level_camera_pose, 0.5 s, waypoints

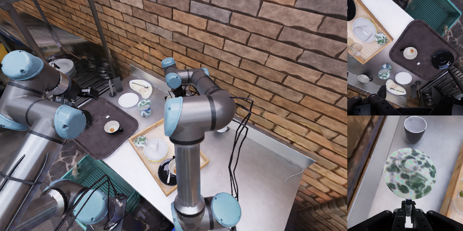R 68 842 750, 30 94 -15, -44 0 -90, 11. L -364 526 506, 3 87 49, -100 2 3, 88. Camera 958, 0 79 62, 100 -1 0
R517711438530594485456500410011 L409632377503587549400502503088

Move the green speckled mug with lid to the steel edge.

R515714437534594495486500401000
